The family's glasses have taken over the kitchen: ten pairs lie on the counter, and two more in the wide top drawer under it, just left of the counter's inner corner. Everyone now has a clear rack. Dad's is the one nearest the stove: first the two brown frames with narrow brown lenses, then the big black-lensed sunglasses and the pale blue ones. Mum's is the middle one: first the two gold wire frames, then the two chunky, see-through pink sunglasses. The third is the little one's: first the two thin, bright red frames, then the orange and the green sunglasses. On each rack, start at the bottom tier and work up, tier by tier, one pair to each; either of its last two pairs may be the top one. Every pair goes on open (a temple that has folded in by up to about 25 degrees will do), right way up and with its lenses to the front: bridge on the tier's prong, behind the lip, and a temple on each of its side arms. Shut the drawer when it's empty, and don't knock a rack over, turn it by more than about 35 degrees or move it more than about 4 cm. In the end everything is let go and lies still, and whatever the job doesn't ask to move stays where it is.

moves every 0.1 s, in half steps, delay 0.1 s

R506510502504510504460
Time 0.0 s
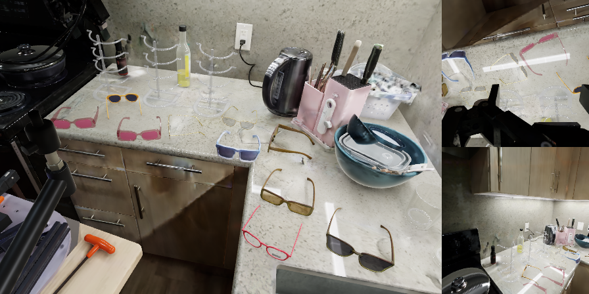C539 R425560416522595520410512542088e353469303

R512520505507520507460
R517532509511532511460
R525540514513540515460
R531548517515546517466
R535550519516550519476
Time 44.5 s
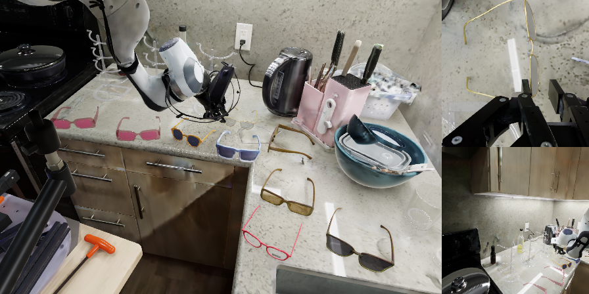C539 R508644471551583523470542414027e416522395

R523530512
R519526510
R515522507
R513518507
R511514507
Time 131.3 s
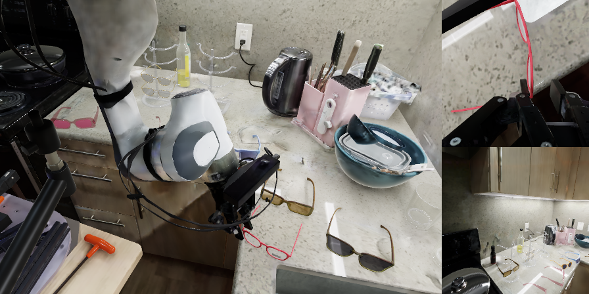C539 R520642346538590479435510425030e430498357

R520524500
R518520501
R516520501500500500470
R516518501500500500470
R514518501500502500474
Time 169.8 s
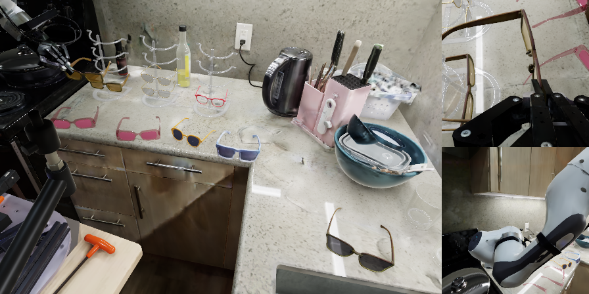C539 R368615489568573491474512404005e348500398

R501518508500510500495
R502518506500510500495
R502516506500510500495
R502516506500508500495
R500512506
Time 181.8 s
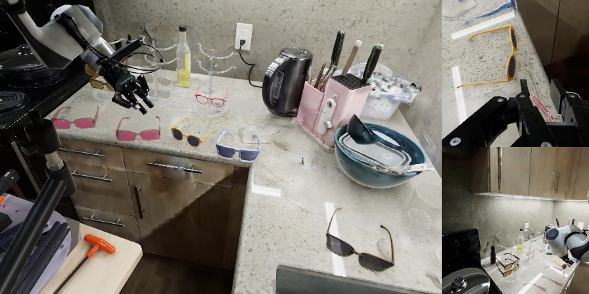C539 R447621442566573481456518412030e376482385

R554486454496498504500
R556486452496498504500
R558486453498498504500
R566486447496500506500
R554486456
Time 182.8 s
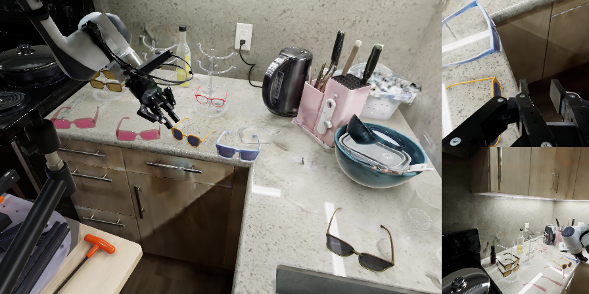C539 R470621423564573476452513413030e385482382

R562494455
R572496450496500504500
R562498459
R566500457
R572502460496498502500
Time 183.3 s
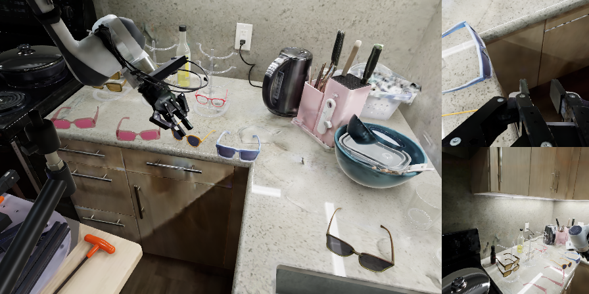C539 R480621413562574474450511414030e390482381

R580502454
R569502467496498502500
R573502466494498502500
R577502464494498502500
R586502459494498500500
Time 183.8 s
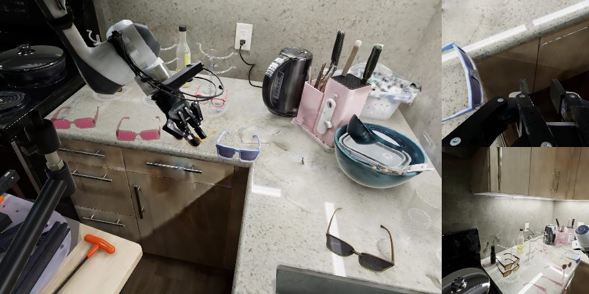C539 R491621404561574471448509415030e395483380

R573502468
R577502464496498502500
R579502462496498502500
R588502455494500502500
R575502466
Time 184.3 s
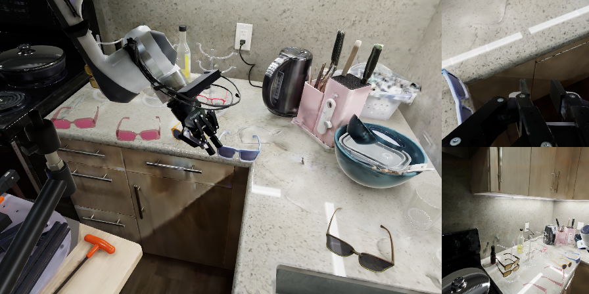C539 R502621395560573469447507415030e400486380

R575502464
R579504462496500502500
R586504457
R573504466
R575506464496500502500
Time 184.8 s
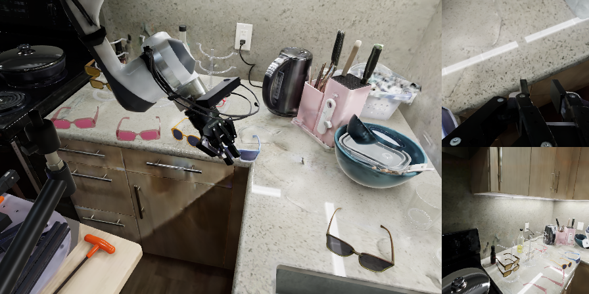C539 R514622386560573466446505416030e407489379

R579506460
R588506457496502502500
R573506466
R577506464
R579508462498502502500
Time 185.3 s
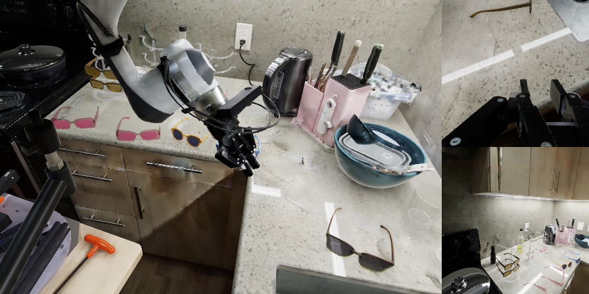C539 R527622376559572463445503417030e414494377

R588508457496502504500
R573508470
R575510468
R577510464498502502500
R586510459
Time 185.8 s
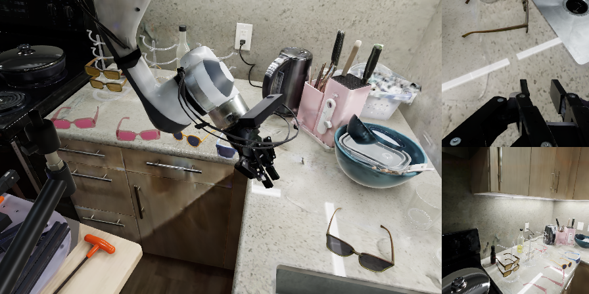C539 R537622367558571461443501418030e420498374

R573510468
R577512466498500502500
R579514464498502504500
R585514461
R569514469
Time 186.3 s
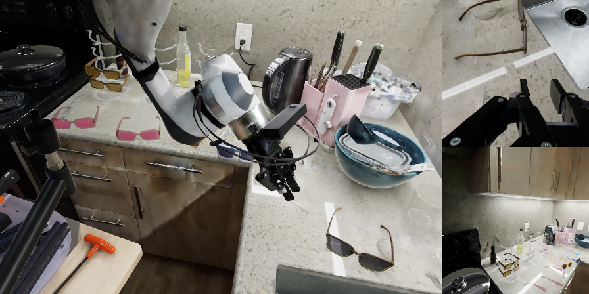C539 R548623359557571459442499418030e427503370

R565518469
R556520476
R554522480
R550520482498502502500
R543518485
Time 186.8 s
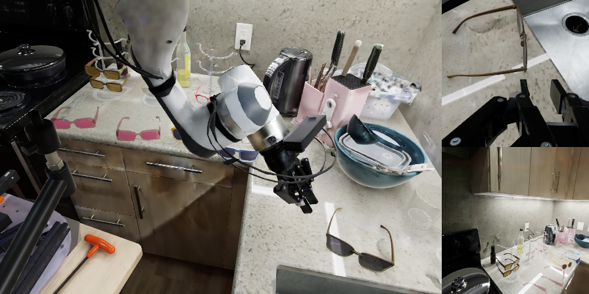C539 R557625352557571458442498419030e433509366

R537518489
R533516493
R529516494
R529516492
R527516492
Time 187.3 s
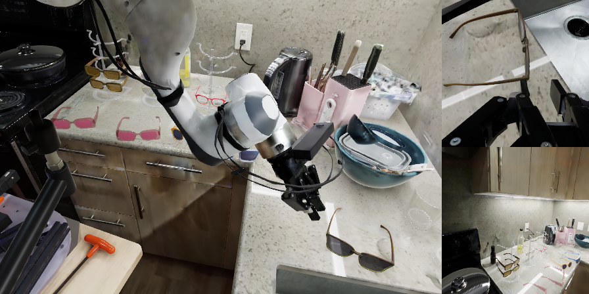C539 R561628350557570457442498419030e436513365

R525514492
R520510496
R518506497
R514504499
R514502501
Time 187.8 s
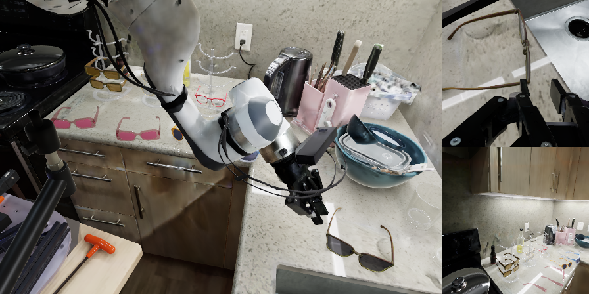C539 R563630349557570457442498419030e437515364

R512502501
R512502501
R510502497
R506502496
hold
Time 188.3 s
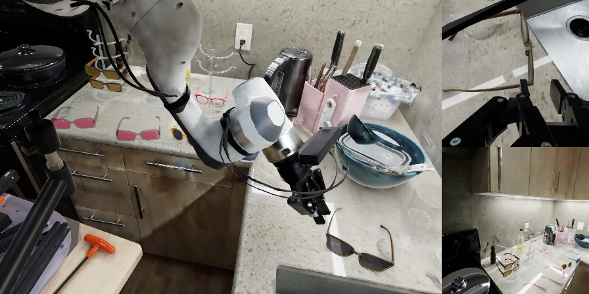C539 R565630349556571457442498419030e438516363

hold
hold
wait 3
R515516487
R528530478500504500500
R532534477
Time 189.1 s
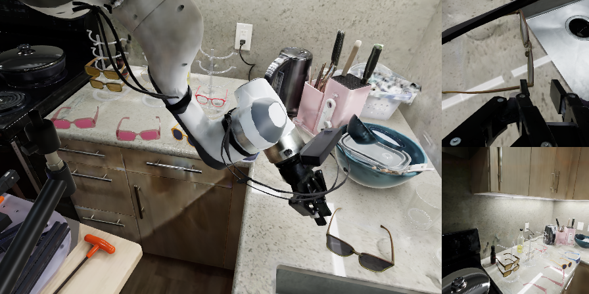C539 R565631348556571457441497419030e439518362

R536540475
R534538479
R534534483
R529528486
R525520494
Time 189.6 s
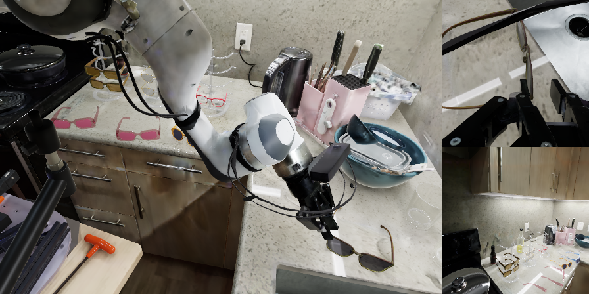C539 R570637344554571456439497420030e442525359

R520516496
R518514495
R518514495
R519514493
R519516493
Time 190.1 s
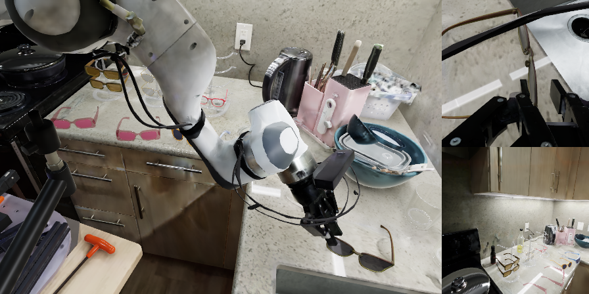C539 R572640342555571456440497420030e444529358

R514512495
R510508499
R508504501
R506502502
R504500502500498500470
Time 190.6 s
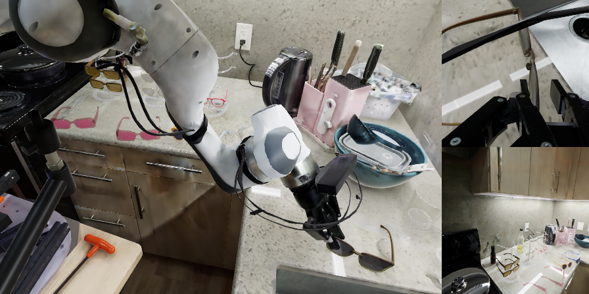C539 R574642341555571456440497420030e445532356

R504500502500498500470
R504500500500500500474
R502502500500500500484
R502502500500500500494
hold
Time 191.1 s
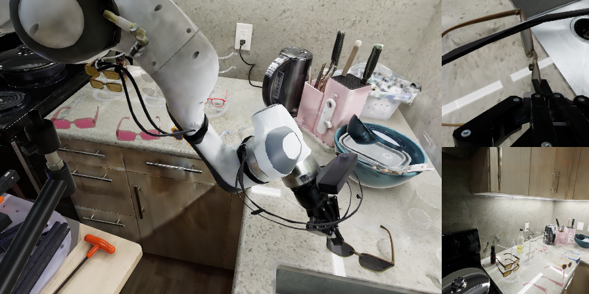C539 R574642341555571456440497420005e445532356

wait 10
R498484500
R498464500
R496436500
R494408502
R475390510
R452388520
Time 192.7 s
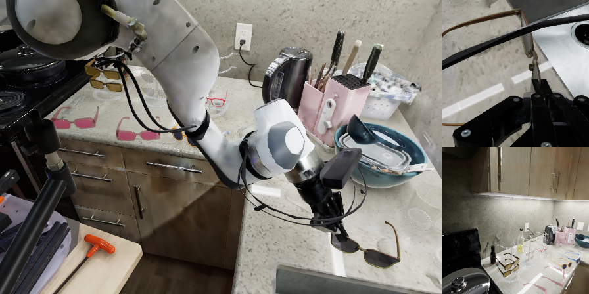C539 R576636342556570456441497420005e444529356

R423408534502500504496
R400430546502498504496
R392450543
R386460541
R386464539502498500496
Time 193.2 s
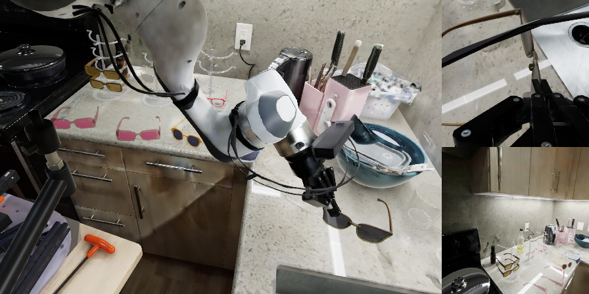C539 R568625350556571457442497419005e439516361

R386464539
R410466527
R409466529506498498496
R407466531508498499496
R399466536508496499496
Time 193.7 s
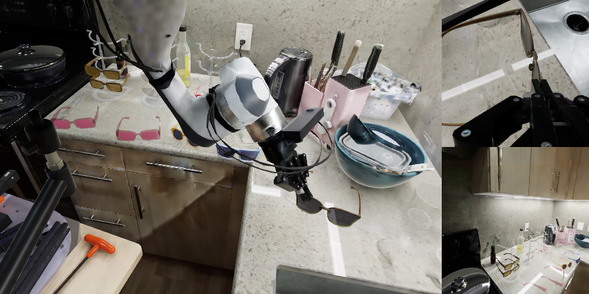C539 R554624359556571457443496418005e431506367

R416468527506498498496
R411468531506498498496
R409468533508498499496
R401468538506498498496
R416470527506498498496
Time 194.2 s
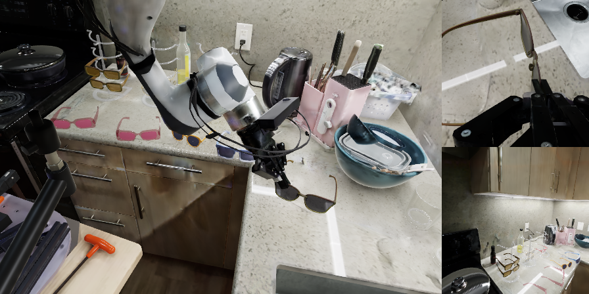C539 R542622367556572459445496417005e424500371

R411468529506498498496
R410466527506500498496
R401466532506500496496
R416466521
R412466523504500496496
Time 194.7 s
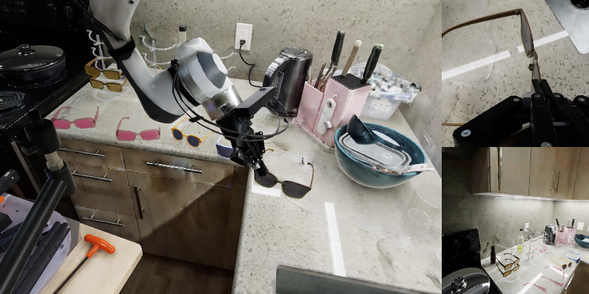C539 R530621376557573462447498415005e417494374

R410466523
R401466528504500498496
R418468519
R414468521
R412468525504500498496
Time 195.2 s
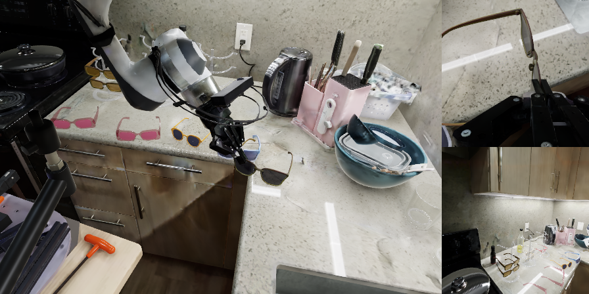C539 R518619384557574464448498414005e410488375

R401468530
R418472521
R414470525504500498496
R412470527506498496496
R403470532506498496496
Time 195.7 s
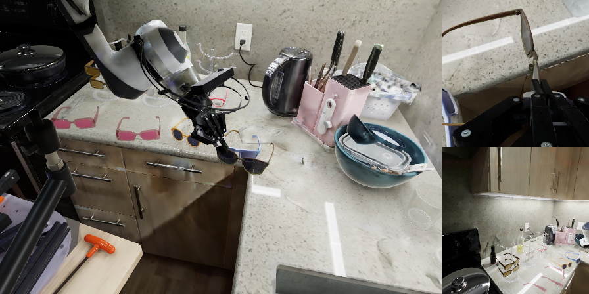C539 R506617391557574465449498414005e403484375

R418472521506500496496
R416472523504500498496
R414472525506500498496
R405472532506500498496
R420476522506500498496
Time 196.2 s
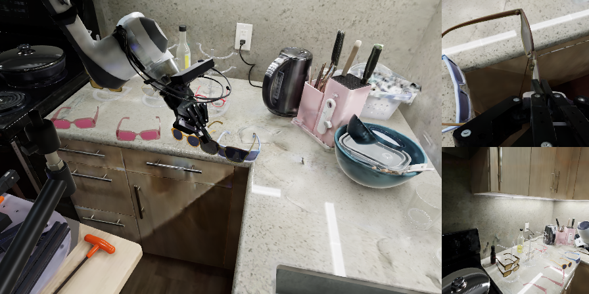C539 R494616400558574467452499412005e397480374

R416476523506502498496
R414476523506502498496
R405476530506502498496
R420476520506502498496
R416476521506502498496
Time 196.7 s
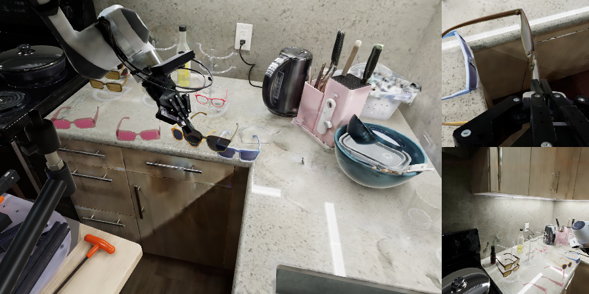C539 R481614408559574469454499411005e392477372

R414476521506502500496
R407476529506502500496
R424478518506504500496
R422478520506504498496
R418478521506502498496
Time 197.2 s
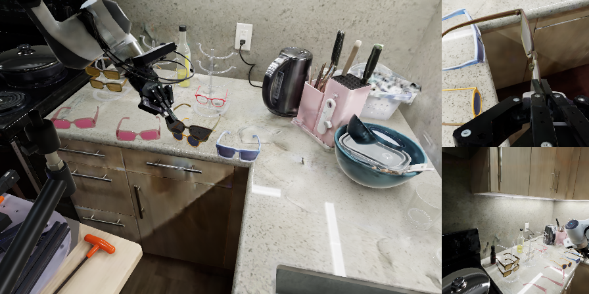C539 R469613416559575470456500410005e387475372

R410478527506502498496
R426478518506502498496
R424476520506502498496
R424476520506502498496
R416476525506502498496
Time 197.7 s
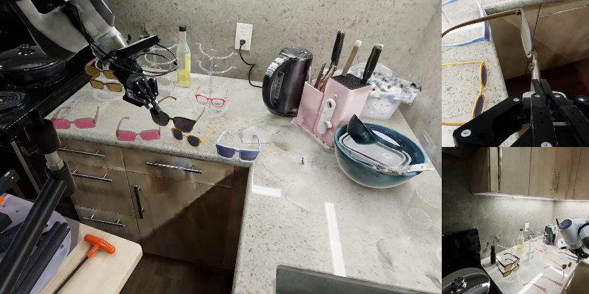C539 R456611424560575472457500410005e383474372

R430478516506502498496
R428478520506502496496
R428478524506502496496
R421476532506502496496
R438476523506504496496
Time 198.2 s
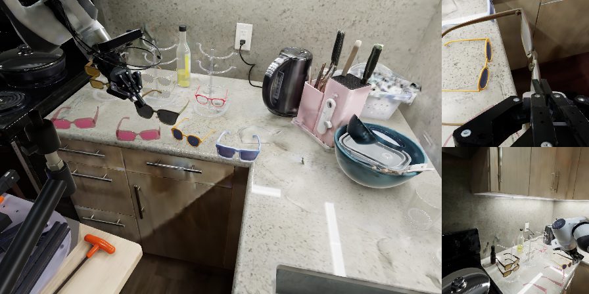C539 R443610431560576474459501409005e379473372

R438476527506504496496
R437476529506502496496
R429476536506502496496
R444478528506502496496
R439478529506502496496
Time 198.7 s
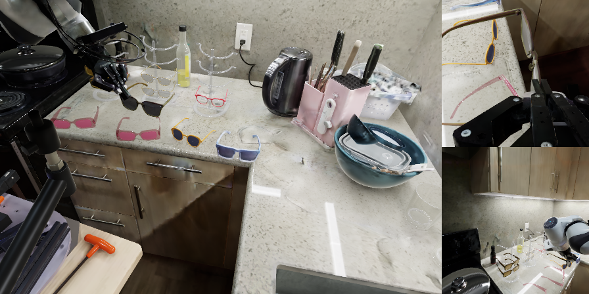C539 R430608439560577476461501408005e375473373

R439480533506502496496
R431480539506502496496
R445484530504504496496
R443486532504504494496
R441488535504504494496
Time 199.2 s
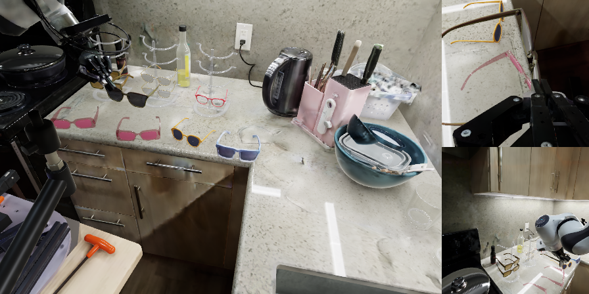C539 R418606446559577478463502407005e372474374

R434490545504502494496
R449492534504504494496
R447492538504504494496
R445490540504504494496
R436488547506502496496
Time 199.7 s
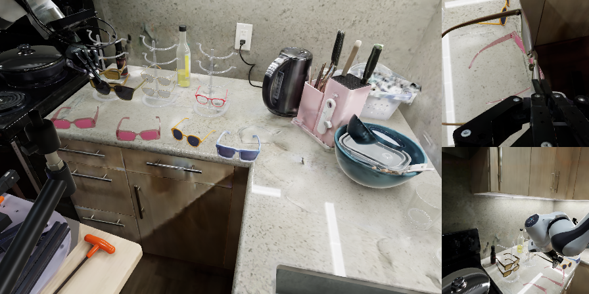C539 R406605454560577479464503407005e368475376

R451490536504502494496
R447490538504504494496
R444490542504504494496
R436488549506504495496
R451490540506504495496
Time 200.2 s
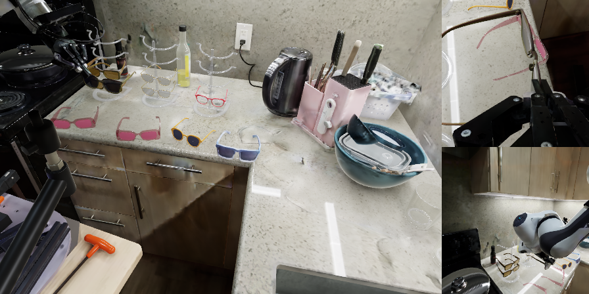C539 R394603462560578481466503406005e365478380

R448490542504504494496
R446490544504504494496
R438488551506502495496
R453490540506504495496
R450490544506504495496
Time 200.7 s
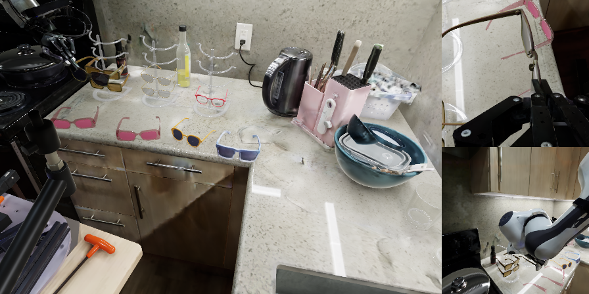C539 R381602470560578483468504405005e362481384

R450490550507504493496
R447490556507504493496
R462492543507504493496
R474496546507506493496
R486498545509506493496
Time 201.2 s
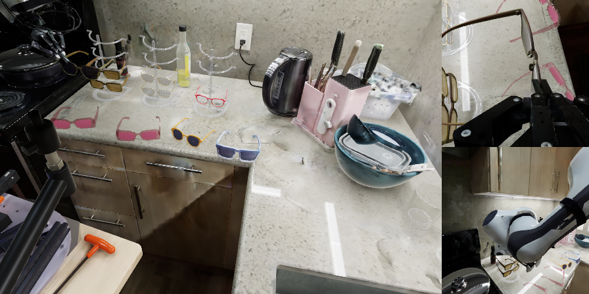C539 R371601478561578485469505405005e358486389

R492496548509506493496
R494496544509506493496
R495494534509506493496
R500494530509506493496
R504494526509506493496
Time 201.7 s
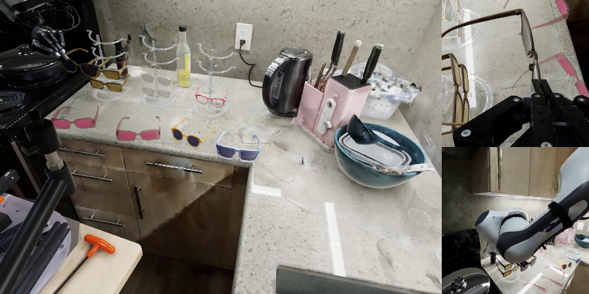C539 R368602484561578486469507405005e356490393

R508494525509506493496
R508494525509506493496
R510492525509504491496
R512492523509504491496
R513490517509504491496
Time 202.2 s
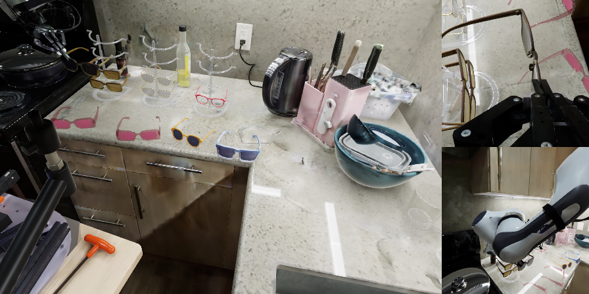C539 R367603488560579487469508405005e356493395

R513490513509504491496
R513488509507504491496
R513488509507504491496
R513488507507504491496
R513488507507504491496
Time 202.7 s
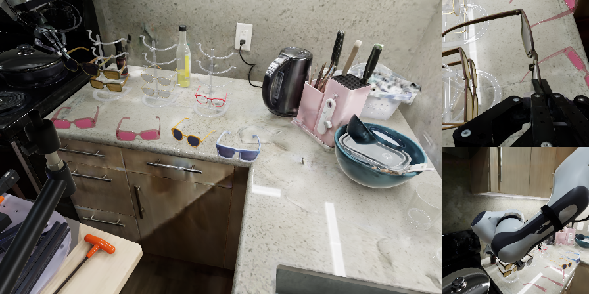C539 R367603489560579487468509406005e356493396

R513488507507502491496
R510490505505500492496
R506494502
R504496500
hold
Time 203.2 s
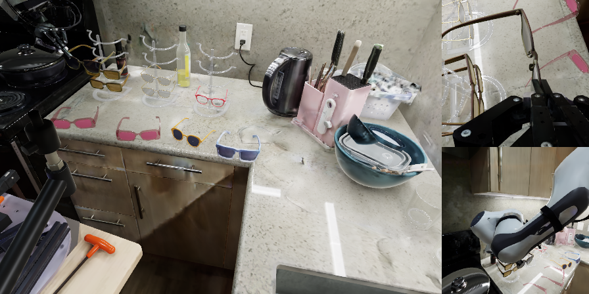C539 R369601490563577488467513406005e355494395

hold
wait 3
R501500512500502502496
R502500526
R504500545500504500496
R503504560
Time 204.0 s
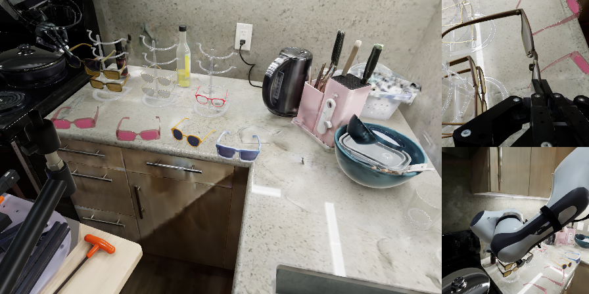C539 R369600491564576489467514407005e355495396

R505508567496504502496
R504512571494502504496
R504514569490502503496
R503516566488500505496
R501516562492500505496
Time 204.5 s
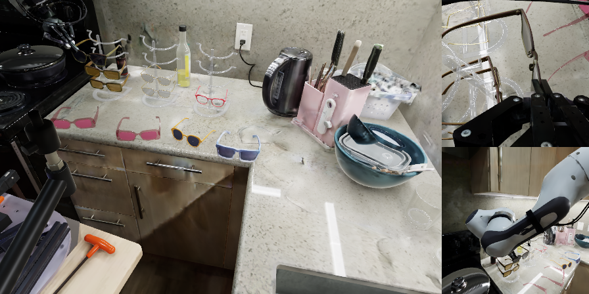C539 R371599501565575487466514407005e354503402

R499516560493500507496
R500516554497502508496
R498512550501502508496
R498512544505502508496
R499512540505500508496
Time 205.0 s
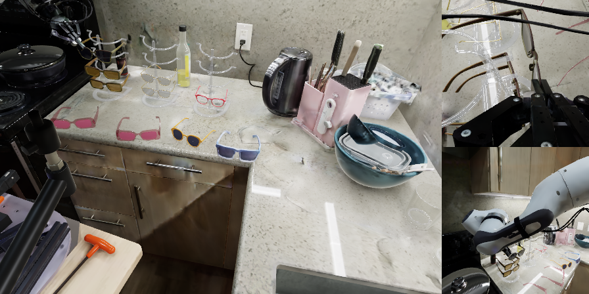C539 R373600510566574487465514407005e353514407

R498512528503500508496
R498514528504500506496
R498516528505500506496
R498516526505500506496
R498516528507500507496
